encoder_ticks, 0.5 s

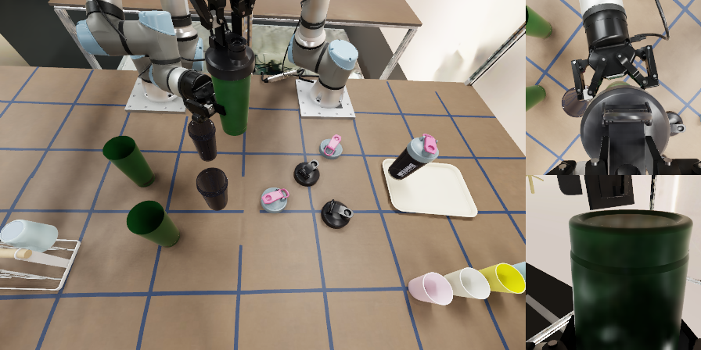R joints 96 -103 137 -56 47 15, 419 -15 351, 62 74 26, -77 64 0, 75. L joints -121 -104 -51 -115 91 109, 414 -22 495, 0 0 -100, -64 77 0, 31. Camera 819 15 709, -50 7 -86, 2 100 6
3140,877,3608,1409,2585,2221,75,671,867,1465,736,3087,3289,31

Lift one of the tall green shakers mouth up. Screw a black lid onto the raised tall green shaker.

3140,877,3608,1411,2585,2221,35,671,867,1458,744,3088,3456,0
